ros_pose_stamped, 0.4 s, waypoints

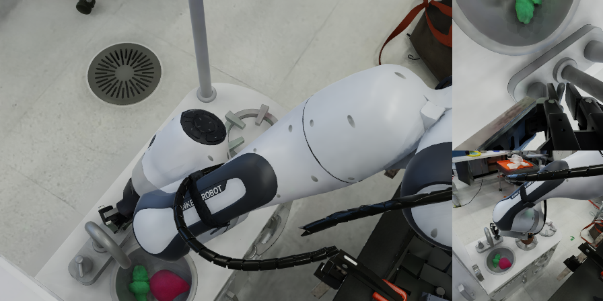R 711 237 67, 30 40 -87, 33 81 48, 16. Camera 363 382 1061, 25 -35 -90, -81 -59 0
pose: {position: {x: 0.7106, y: 0.2368, z: 0.0673}, orientation: {x: 0.199, y: 0.946, z: 0.232, w: 0.110}}
gripper: {position: 0.0162}

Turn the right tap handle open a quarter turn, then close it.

pose: {position: {x: 0.7045, y: 0.2220, z: 0.0648}, orientation: {x: -0.008, y: 0.973, z: 0.170, w: 0.155}}
gripper: {position: 0.0158}
